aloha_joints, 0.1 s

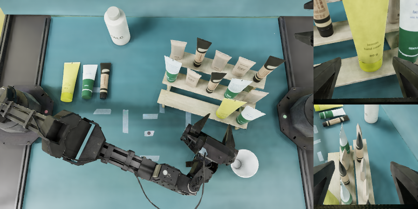R joints -24 -54 27 0 58 0, 90 -254 404, 33 80 -50, 92 -39 0, 62. L joints -23 60 -42 77 79 -103, -34 -159 97, 86 -45 -26, -48 -88 -5, 60. Camera -173 -2 778, 27 3 -96, 2 -100 -3
[-0.402, 1.045, -0.732, 1.349, 1.386, -1.803, 0.95, -0.418, -0.950, 0.469, 0.003, 1.009, 0.004, 1.00]

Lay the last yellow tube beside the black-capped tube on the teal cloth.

[-0.403, 1.026, -0.754, 1.364, 1.391, -1.801, 0.96, -0.418, -0.950, 0.469, 0.003, 1.009, 0.004, 1.00]
